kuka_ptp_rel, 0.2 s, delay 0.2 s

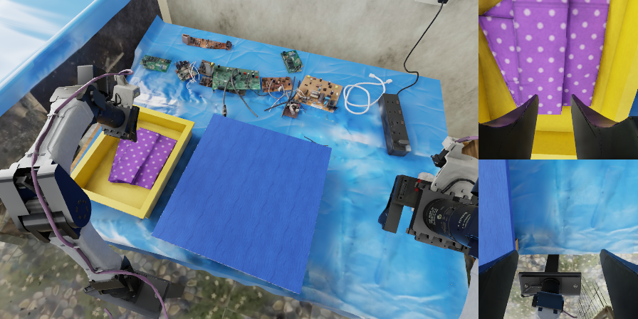R joints -11 86 111 -87 -6 -10, 279 -312 320, 48 1 -88, 0 -100 -1, 87. L joints 23 109 97 -57 9 20, 388 423 151, 40 0 -92, 2 -100 1, 34. Camera 67 -34 814, 45 14 -88, 29 -96 0

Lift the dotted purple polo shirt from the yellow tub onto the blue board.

L: PTP_REL {A1 0.25, A2 1.82, A3 1.02, A4 0.39, A5 0.09, A6 0.41}
L: GRIP(33.8)
